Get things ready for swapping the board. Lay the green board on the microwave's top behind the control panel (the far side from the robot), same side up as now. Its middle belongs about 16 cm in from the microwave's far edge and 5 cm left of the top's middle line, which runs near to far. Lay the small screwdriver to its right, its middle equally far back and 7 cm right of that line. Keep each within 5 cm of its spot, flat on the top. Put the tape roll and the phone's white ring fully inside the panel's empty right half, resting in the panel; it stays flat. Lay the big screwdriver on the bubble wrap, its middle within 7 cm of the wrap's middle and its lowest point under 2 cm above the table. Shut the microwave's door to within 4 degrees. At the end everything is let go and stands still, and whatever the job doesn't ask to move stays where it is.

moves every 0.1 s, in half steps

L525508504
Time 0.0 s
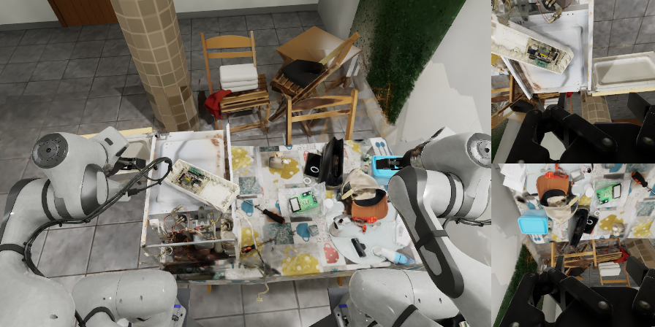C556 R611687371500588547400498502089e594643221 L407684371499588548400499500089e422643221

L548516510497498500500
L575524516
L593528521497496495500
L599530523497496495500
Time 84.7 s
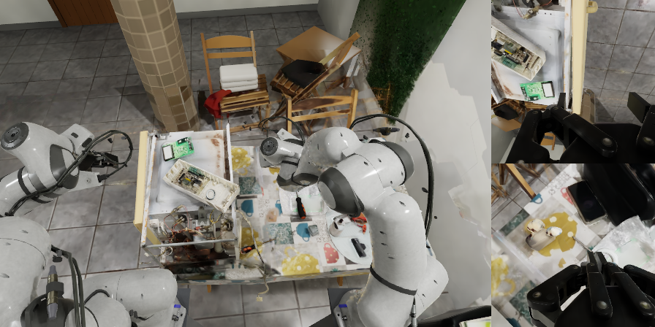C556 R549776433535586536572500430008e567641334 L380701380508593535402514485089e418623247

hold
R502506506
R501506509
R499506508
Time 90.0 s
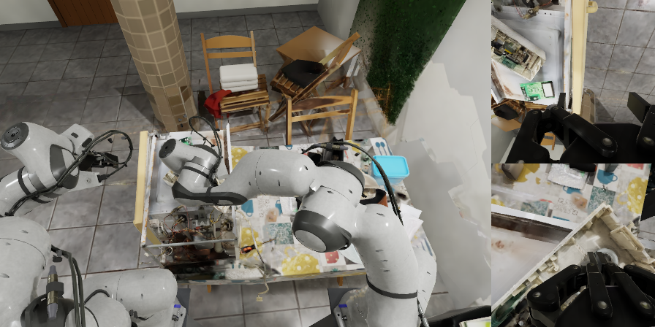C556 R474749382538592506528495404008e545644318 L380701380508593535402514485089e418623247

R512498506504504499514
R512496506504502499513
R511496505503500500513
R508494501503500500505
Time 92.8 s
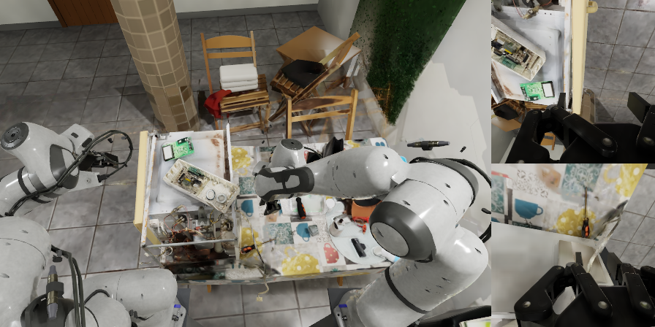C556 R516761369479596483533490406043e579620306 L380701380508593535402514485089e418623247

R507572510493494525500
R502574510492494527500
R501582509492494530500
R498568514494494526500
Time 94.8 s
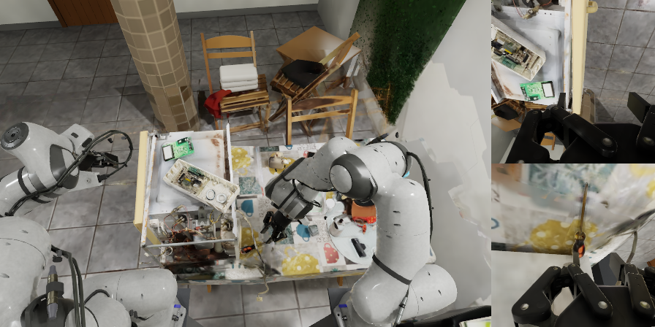C556 R517808358450580467540488409049e576649345 L380701380508593535402514485089e418623247

R464534522506500508500
R465530520505500507500
R465528520505500507500e512542531
R465528520505500507500e515542531
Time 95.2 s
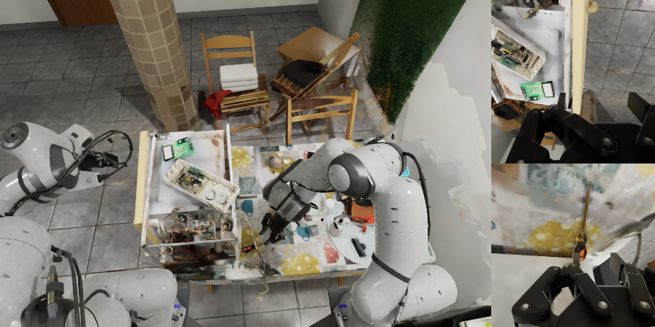C556 R515811357450580468540489409049e576653348 L380701380508593535402514485089e418623247

R467528518503500508500
R472526519503502508500
R478522520503500508500
R479518522503500508500
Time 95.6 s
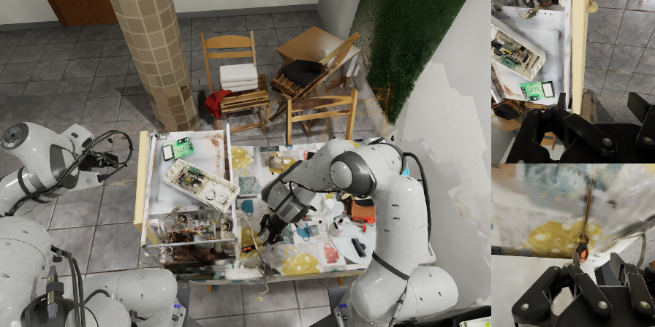C556 R513813357449580468540489409049e578655350 L380701380508593535402514485089e418623247

R480514524503500508500
R480512524503498508500
R480512521503498508500
R483510517502498506500
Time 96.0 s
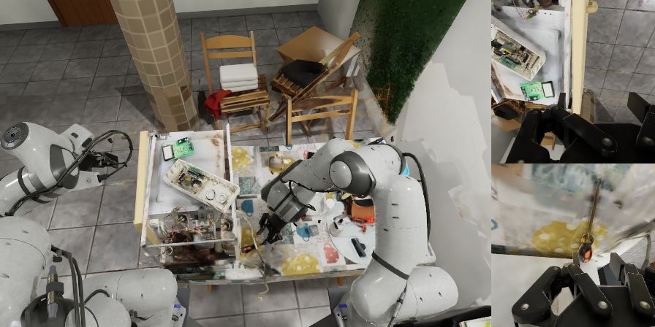C556 R512814359448580469540491409049e578657351 L380701380508593535402514485089e418623247

R488508511
R492504503
hold
R499496498
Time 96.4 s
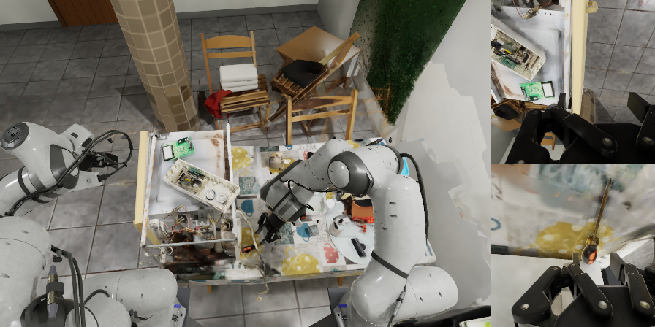C556 R511816360447579469541492409049e578659352 L380701380508593535402514485089e418623247

R500494497
R502494499
R503496498
R504496499
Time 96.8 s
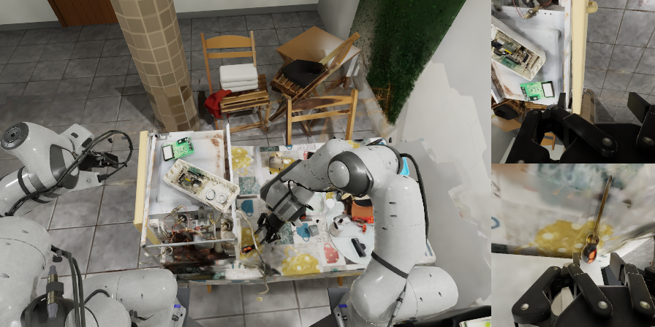C556 R510815360447579469541491409049e578659352 L380701380508593535402514485089e418623247

R504496499
R504496499
R503496500
R503496500
R502496499
R500496500
R490510492
R481526484
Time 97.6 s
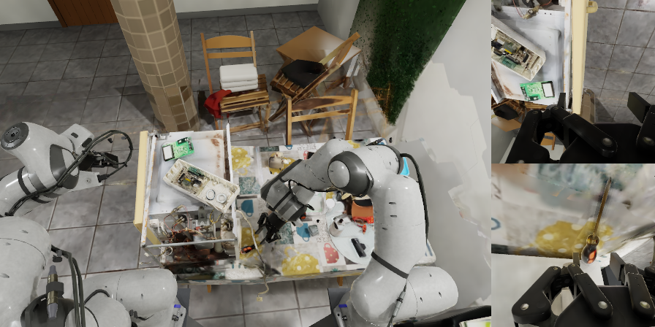C556 R511815360447579469540491409049e577659352 L380701380508593535402514485089e418623247

R471542476
R462558473e503570532
R460564477e510580539
R463566485
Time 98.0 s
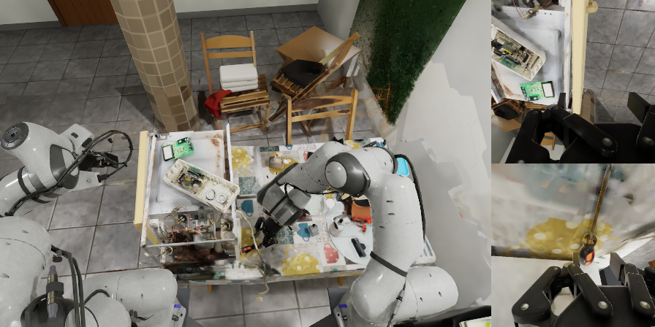C556 R508818356447579468541491409049e576662353 L380701380508593535402514485089e418623247

R468562493
R473556499
R478544503e525564529
R485532506e527552525
